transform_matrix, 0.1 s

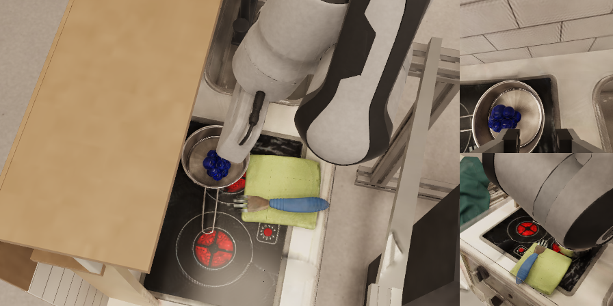R 402 -93 78, 31 15 -94, -3 -99 -16, 29. Camera 332 261 808, 8 -37 -92, -98 -21 0
matrix: 0.949 -0.030 0.313 0.402 -0.079 -0.986 0.146 -0.093 0.304 -0.163 -0.939 0.078; gripper: 0.029

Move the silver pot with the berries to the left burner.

matrix: 0.949 -0.029 0.314 0.403 -0.080 -0.985 0.152 -0.095 0.305 -0.169 -0.937 0.077; gripper: 0.028
